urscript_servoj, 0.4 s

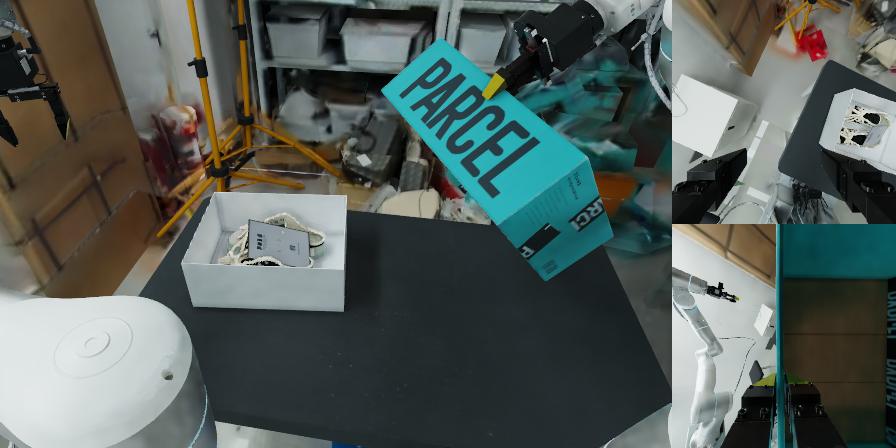R joints -74 43 35 61 -65 -35 95, 811 -116 535, -34 70 -63, 44 -47 -77, 6. L joints 91 85 -39 61 108 -35 -89, 714 721 425, 1 -3 -100, 46 -89 3, 84. Camera 64 5 830, 77 15 -63, 19 -98 0
servoj([-1.2980, 0.7458, 0.6084, 1.0596, -1.1382, -0.6080, 1.6560]) # right
rq_move(236) # right
servoj([1.5817, 1.4753, -0.6817, 1.0726, 1.8826, -0.6050, -1.5503]) # left
rq_move(0) # left

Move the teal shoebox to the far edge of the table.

servoj([-1.3131, 0.7550, 0.5549, 1.0921, -1.1905, -0.5558, 1.5535]) # right
rq_move(255) # right
